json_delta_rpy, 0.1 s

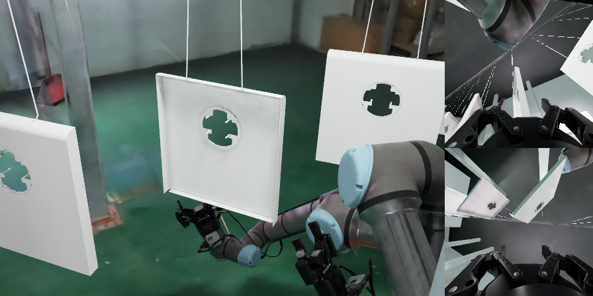R 865 -176 668, 17 33 93, -69 -63 35, 88. L 463 7 801, 56 -17 81, -14 -98 -11, 87. Camera 264 882 1495, 37 -80 -48, -90 -43 0

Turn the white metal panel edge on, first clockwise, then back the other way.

{"done": true}
